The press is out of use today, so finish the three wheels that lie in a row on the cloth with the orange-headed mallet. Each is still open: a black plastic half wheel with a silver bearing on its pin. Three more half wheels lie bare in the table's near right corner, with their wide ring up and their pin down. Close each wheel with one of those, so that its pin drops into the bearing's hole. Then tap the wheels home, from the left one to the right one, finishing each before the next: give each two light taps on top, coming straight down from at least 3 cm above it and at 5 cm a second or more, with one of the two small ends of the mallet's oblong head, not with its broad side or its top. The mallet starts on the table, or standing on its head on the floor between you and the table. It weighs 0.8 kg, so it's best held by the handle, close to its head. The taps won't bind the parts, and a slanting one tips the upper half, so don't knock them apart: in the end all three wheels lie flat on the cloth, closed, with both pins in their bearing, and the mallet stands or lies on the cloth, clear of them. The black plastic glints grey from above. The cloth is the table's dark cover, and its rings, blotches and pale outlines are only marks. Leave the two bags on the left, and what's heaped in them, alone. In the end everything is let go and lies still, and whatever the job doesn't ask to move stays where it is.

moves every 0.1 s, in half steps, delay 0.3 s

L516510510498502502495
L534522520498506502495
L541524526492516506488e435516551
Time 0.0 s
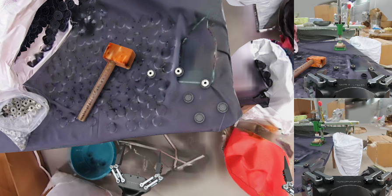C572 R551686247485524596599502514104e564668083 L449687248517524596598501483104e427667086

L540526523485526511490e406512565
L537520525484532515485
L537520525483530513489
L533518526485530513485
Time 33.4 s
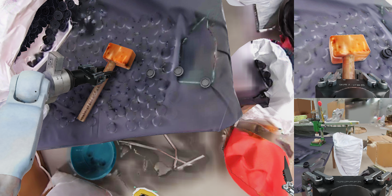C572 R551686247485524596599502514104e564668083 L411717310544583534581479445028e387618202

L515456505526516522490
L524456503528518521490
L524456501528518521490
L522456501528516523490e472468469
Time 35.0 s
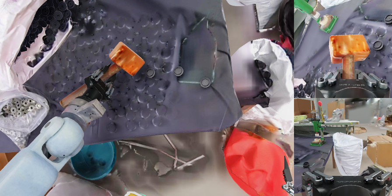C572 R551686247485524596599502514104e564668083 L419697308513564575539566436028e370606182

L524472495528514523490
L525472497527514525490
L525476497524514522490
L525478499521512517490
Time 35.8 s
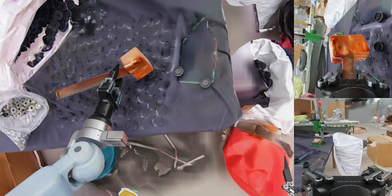C572 R551686247485524596599502514104e564668083 L428690305512540591502591459028e369607181

L511492505520508513490
L511490507516508512490
L505492505509504506490
L500486508
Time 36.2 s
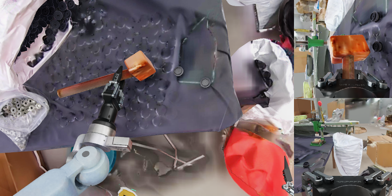C572 R551686247485524596599502514104e564668083 L430690304514533593493594468028e370609182

L502482509
L502482509
L504482509
L503486507
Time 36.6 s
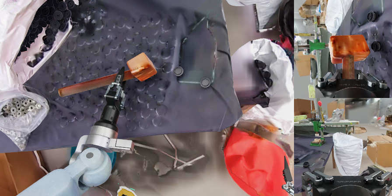C572 R551686247485524596599502514104e564668083 L431691304515530594488595471028e371611183

L501488506
L501490504
L500494502
hold
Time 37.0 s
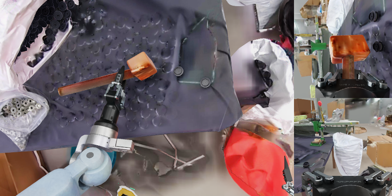C572 R551686247485524596599502514104e564668083 L431690305516529594488595473028e371611183

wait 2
L502524498
L505548497498500500490
L503574497
L498574500
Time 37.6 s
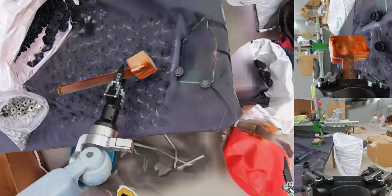C572 R551686247485524596599502514104e564668083 L431689305516528595488596474028e371611184

L493522503
L493470503
L496440499
L501436496
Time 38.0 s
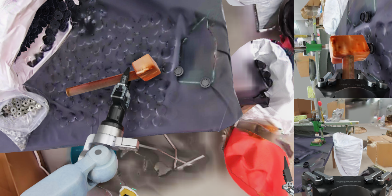C572 R551686247485524596599502514104e564668083 L432699305516529594488596473028e374615187

L504490493e493504486
L504542493e506530501
L498578491
L498578498
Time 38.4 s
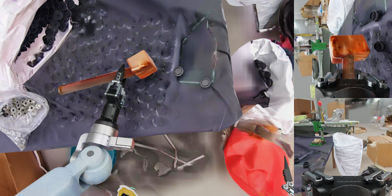C572 R551686247485524596599502514104e564668083 L432689306516528595488596474028e372612184

L498544502
L496494501
L496462501
L498440500
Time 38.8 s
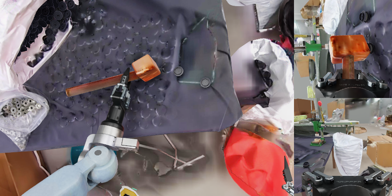C572 R551686247485524596599502514104e564668083 L432699306516528595488596474028e373617185

L501436496
L503464495
L501490496
L499506496
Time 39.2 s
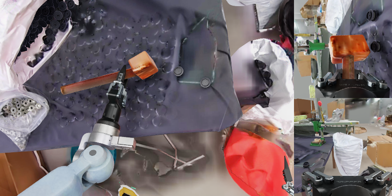C572 R551686247485524596599502514104e564668083 L431692306516529594488595473028e372614184

L497506497
L498506498
L498506498
L498504498
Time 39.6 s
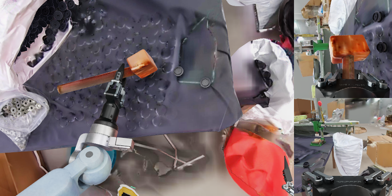C572 R551686247485524596599502514104e564668083 L432688306516528595488596473028e370612182

L498504498
L498504498
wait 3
L527502500
L553500500
L580498499
L586494501
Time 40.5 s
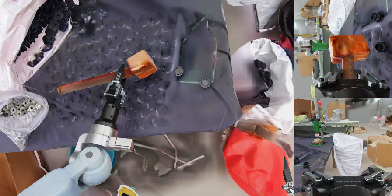C572 R551686247485524596599502514104e564668083 L432689305515529594488595473028e371612183

L567494503
L563494502
L565494502
L553496502
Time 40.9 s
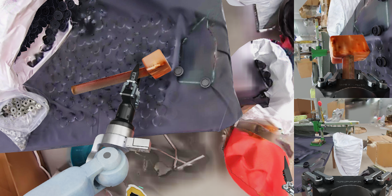C572 R551686247485524596599502514104e564668083 L444689305515530594488595472028e375614189

L533494501e510516508
L508520502
L504548499
L502566498
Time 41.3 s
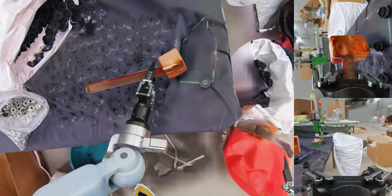C572 R551686247485524596599502514104e564668083 L455689305516530594488595472028e379618194

L503564503
L500510508
L500462508
L500440502
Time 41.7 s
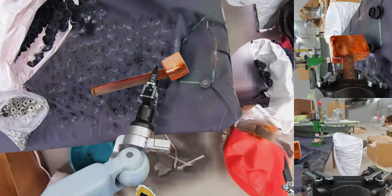C572 R551686247485524596599502514104e564668083 L455698305516529594488595473028e381622194

L504426499
L509480496
L509532496
L505566497
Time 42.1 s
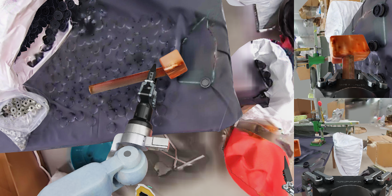C572 R551686247485524596599502514104e564668083 L454693305515530594488595472028e381621194

L502568502
L501538504
L501488504
L498462502
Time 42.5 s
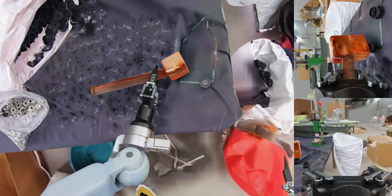C572 R551686247485524596599502514104e564668083 L455698305516529594488595473028e381622194

L500440500
L504426499
L509452498
L508480500e497502495
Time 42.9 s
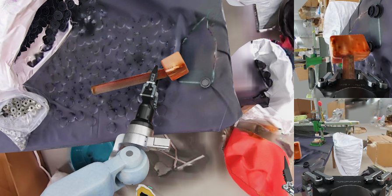C572 R551686247485524596599502514104e564668083 L454696305515530594488595472028e381622194

L504498501e501510496
hold
L502494502
L502494502
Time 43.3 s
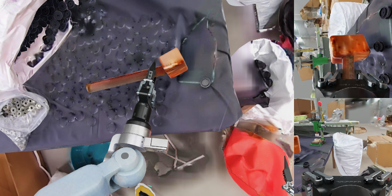C572 R551686247485524596599502514104e564668083 L455689305516530594488595472028e379619193

L502496502
L502496502
hold
hold
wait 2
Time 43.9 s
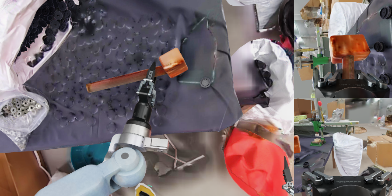C572 R551686247485524596599502514104e564668083 L455689305516529594488595472028e379619193

L523500487
L546500476502498500490
L571502467e615366634
L571492465502502509490e628374623
L547488474504502511490e598418577
L546494476503502507490
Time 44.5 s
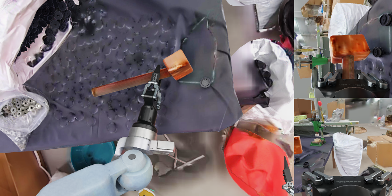C572 R551686247485524596599502514104e564668083 L461690302515529594492596471028e385614200

L547504472
L542504479
L521500490e545476520
L496528499e541494517
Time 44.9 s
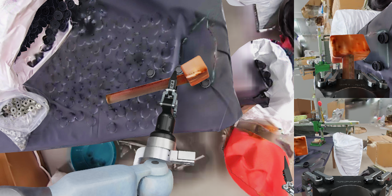C572 R551686247485524596599502514104e564668083 L472688297513528595489596473028e404599216

L500550498
L494570499
L490574500e542536515
L491518502e536490512
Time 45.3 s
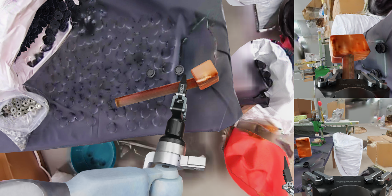C572 R551686247485524596599502514104e564668083 L477691295515527595489596474028e413597221

L493464505
L493440503
L495434503
L494490499e529468507
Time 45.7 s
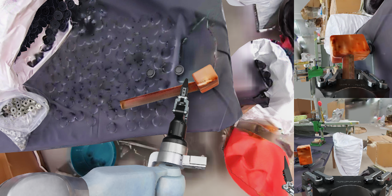C572 R551686247485524596599502514104e564668083 L477698294514528595489596473028e419600223

L498538500e546510516
L497570497
L487570501
L487516505
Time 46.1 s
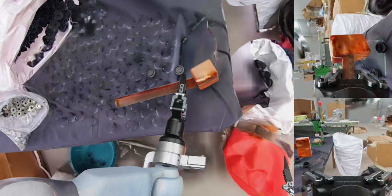C572 R551686247485524596599502514104e564668083 L477691295515528595490596474028e420593223

L491464504
L493440503
L493436503e503432495
L494462501e509454498
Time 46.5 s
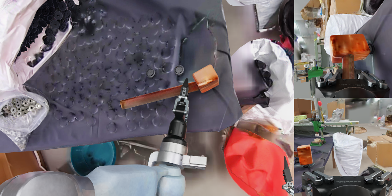C572 R551686247485524596599502514104e564668083 L477698294515528595489596473028e424597224

L496486501
L492504500
L494504501
L494504501
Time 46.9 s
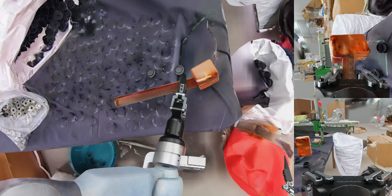C572 R551686247485524596599502514104e564668083 L477688295515528595489596474028e423588224

L494504501
L496502501
hold
hold
hold
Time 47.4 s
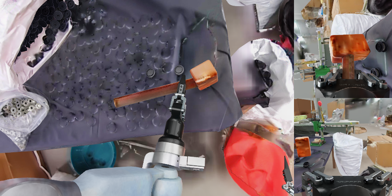C572 R551686247485524596599502514104e564668083 L477688294514528595488596473028e423587223

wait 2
L491500496491500496490
L482502490481500492490
L469502485474500490490
L463506482468500487490e470426471
L460506479466498486490e465430465
L459506481466498486490
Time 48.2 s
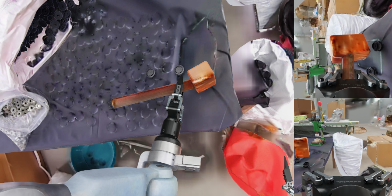C572 R551686247485524596599502514104e564668083 L474690293515537592492593464028e421582221

L459508481466498486490
L461510483466498486490
L461510483467498484490
L460510485469498485490
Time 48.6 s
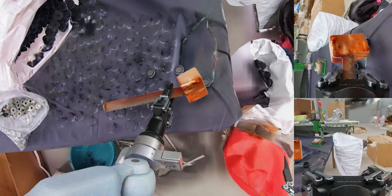C572 R551686247485524596599502514104e564668083 L467693288520558579501581441028e413570215

L458512486468498487490
L460514485466498486490
L460514487467498484490e457506474
L462516487467498484490e460516479
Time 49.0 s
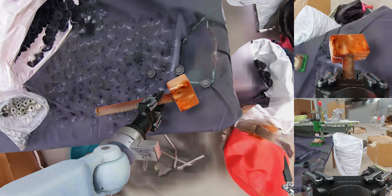C572 R551686247485524596599502514104e564668083 L460697283527574562509562422028e405563207

L464518488467496484490
L470518489467496484490
L468522487465498484490
L468524487465498484490
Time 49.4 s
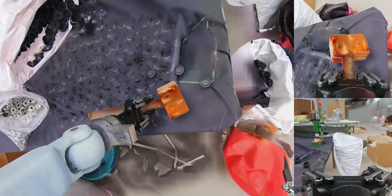C572 R551686247485524596599502514104e564668083 L452701278534584541515538409028e398564203

L468526489467498484490
L470528487465498484490
L474532488465498484490e495568523
L477530491470498487490e497570522
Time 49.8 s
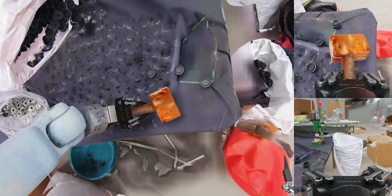C572 R551686247485524596599502514104e564668083 L446706274543588519519512402028e396570204

L487520495480496489490
L491518496487498493490
L497518493489500493490
L500516492491500494490
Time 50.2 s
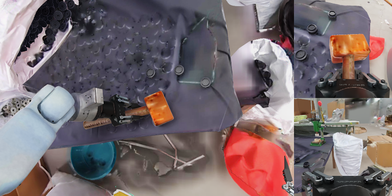C572 R551686247485524596599502514104e564668083 L441711271551586500520488403028e396581209

L502514492493500494490
L504508493495500497490
L508508492
L508508492
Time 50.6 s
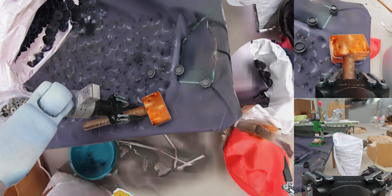C572 R551686247485524596599502514104e564668083 L438715271553584495520482404028e396587211

L506512491
L508508494
L510504494
L508502494
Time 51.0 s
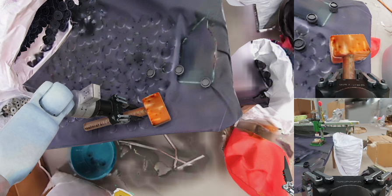C572 R551686247485524596599502514104e564668083 L438717271553584494520481404028e397589211

L508502494
L508502492
L508502492
L506502493
L506502493
L504502493
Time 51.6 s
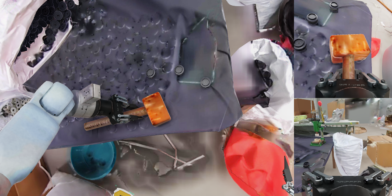C572 R551686247485524596599502514104e564668083 L438717271554584494520481404028e397589211

L503502495
L501502494
L501502496
L501502496
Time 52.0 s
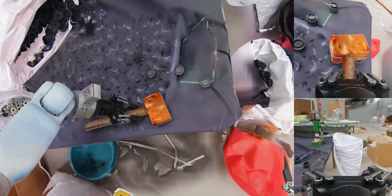C572 R551686247485524596599502514104e564668083 L439717271554584494520480404028e397590211

L501502496
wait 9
L498502498498500500516
L498502498498500500516
L498502502500500500514
L494496509502500500505
L494496509
L496498507
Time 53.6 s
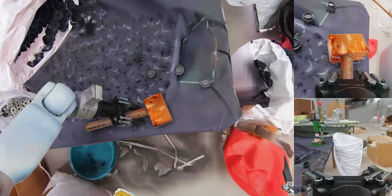C572 R551686247485524596599502514104e564668083 L440718269555583492519478404040e397590212

hold
hold
L490486500
L479470501
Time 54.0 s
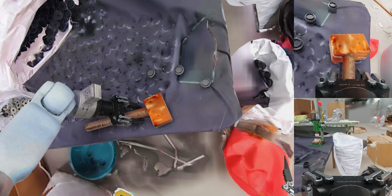C572 R551686247485524596599502514104e564668083 L439717270555583493519479404043e397590212

L466450507
L458440505
L462418506
L468400505e464452457
